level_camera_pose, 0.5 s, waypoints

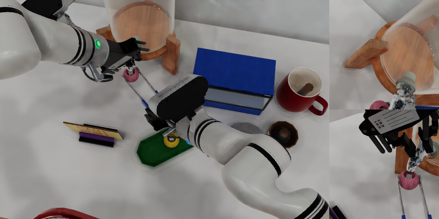R -12 661 287, -43 71 56, 79 0 61, 39. L -68 578 358, 36 84 40, 82 -49 30, 17. Camera 754, 0 92 39, 100 0 0
R497665322457571556579500561039 L483645340536584540582451530017

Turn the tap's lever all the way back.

R497665322457571556579500561033 L490643342542568560536427558016
